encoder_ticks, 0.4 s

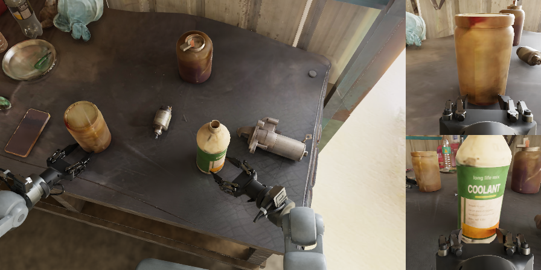R joints 117 -78 -154 91 -4 -12 -52, 518 -8 32, 53 77 -35, 83 -56 0, 65. L joints 70 -19 0 -85 -61 -17 8, 500 410 21, 88 -31 -37, -33 -95 1, 57. Camera 118 -34 1008, 45 8 -89, 19 -98 0
3384,1158,294,3088,1999,1909,1461,65,2844,1827,2045,1078,1351,1852,2139,57

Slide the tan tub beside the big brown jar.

3384,1158,294,3088,1999,1909,1461,64,2779,1768,2029,1117,1396,1912,2177,56
